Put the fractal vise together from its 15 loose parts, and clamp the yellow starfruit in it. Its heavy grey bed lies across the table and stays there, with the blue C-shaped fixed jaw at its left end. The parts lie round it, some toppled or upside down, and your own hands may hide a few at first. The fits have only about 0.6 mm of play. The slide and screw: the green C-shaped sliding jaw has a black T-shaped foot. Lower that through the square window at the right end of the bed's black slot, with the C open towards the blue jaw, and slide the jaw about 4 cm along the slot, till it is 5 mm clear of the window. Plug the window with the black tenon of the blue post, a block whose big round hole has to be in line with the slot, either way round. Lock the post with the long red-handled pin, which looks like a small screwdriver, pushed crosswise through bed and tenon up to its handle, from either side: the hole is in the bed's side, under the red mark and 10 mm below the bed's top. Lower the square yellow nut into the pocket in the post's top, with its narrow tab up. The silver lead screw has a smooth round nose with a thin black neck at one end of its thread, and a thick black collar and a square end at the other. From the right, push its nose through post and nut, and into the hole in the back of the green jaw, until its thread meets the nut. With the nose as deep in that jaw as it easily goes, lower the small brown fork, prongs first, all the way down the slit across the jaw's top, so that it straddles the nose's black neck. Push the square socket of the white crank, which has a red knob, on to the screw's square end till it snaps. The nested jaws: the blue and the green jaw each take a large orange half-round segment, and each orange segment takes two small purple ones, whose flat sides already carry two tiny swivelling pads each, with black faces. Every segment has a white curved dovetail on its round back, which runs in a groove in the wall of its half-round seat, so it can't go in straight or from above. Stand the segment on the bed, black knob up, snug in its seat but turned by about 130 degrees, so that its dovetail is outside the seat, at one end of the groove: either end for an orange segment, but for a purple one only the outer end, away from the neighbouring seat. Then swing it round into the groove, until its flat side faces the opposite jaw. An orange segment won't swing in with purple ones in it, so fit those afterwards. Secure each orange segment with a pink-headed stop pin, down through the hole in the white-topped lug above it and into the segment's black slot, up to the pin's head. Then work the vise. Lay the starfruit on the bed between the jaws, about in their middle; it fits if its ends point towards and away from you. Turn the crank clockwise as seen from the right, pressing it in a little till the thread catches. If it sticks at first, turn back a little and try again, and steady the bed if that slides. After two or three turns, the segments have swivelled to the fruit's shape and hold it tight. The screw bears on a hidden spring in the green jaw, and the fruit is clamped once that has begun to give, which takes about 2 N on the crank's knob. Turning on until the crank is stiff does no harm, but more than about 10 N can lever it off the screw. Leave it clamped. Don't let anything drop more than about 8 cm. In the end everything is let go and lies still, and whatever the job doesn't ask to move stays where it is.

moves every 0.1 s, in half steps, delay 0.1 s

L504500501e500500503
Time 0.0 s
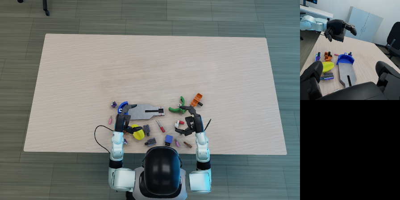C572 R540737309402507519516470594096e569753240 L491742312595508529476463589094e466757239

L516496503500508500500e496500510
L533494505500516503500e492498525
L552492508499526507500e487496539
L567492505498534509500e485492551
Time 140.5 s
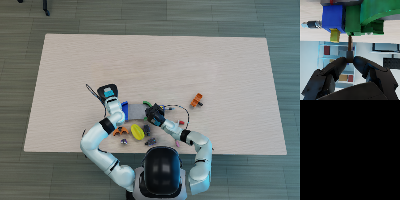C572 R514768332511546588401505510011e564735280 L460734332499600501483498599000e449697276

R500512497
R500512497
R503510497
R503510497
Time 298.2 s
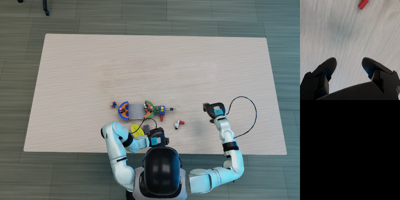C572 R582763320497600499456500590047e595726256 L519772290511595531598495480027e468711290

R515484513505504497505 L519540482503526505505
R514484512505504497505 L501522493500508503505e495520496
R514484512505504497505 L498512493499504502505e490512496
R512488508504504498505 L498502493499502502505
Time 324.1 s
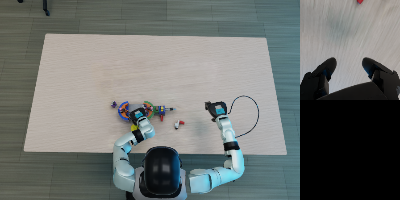C572 R584762322499600502458498591048e595725256 L496788317519597485473519594000e474744278

L483482498
L486460501
L488442508509496505500e500514487
L488438516515496507500
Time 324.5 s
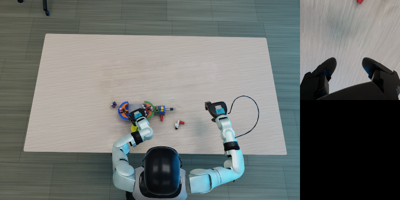C572 R584762322499600502458498591048e595725256 L496785315521596481475524594000e473745276

L488450514510496506500
L489472509505496504500
L489484509506496502500
L492494506506498502500
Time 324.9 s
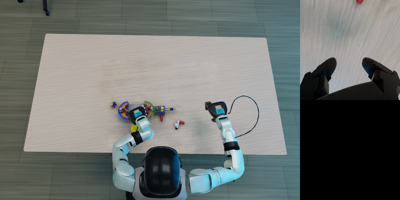C572 R584762322499600502458498591048e595725256 L495779315520597484475521594000e473745276

L492494506
L492496506
L492496506
L495496506
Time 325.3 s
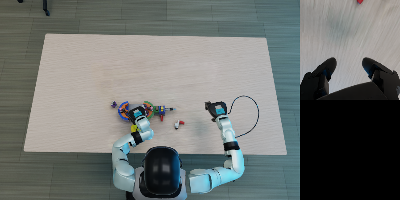C572 R584762322499600502458498591048e595725256 L495778316519597485475520595000e472745276

L496498505
L497498503
hold
hold
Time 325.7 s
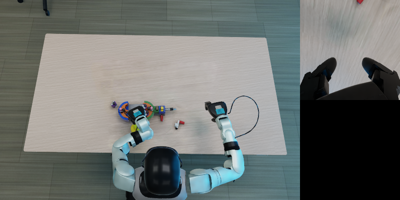C572 R584762322499600502458498591048e595725256 L494778316519597486474518595000e472745276

hold
L497492503
L495484506502504501500
L473470519506516511533
L455460530508530518533
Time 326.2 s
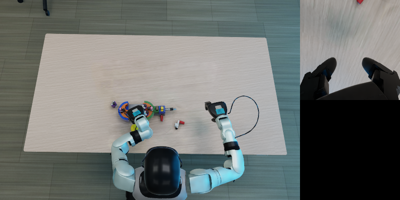C572 R584762322499600502458498591048e595725256 L493776317517598487474517595001e470744277

L427456548513546527529e436484485
L414456560514556530519e427480477
L403462567515562534513
L400462570518564534510
